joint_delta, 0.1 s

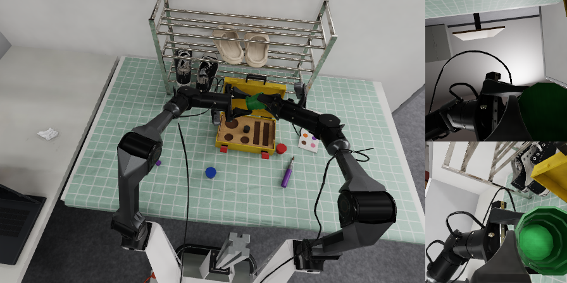R joints 7 95 -71 87 46 -37, 423 -91 283, 56 78 -28, 21 -45 -87, 56. L joints -17 117 -94 -87 60 -67, 428 -40 253, 15 -97 -19, 98 11 17, 55. Camera -117 40 910, 50 3 -87, 11 -99 3

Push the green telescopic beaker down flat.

R500500500501500499459 L500500500500500500464
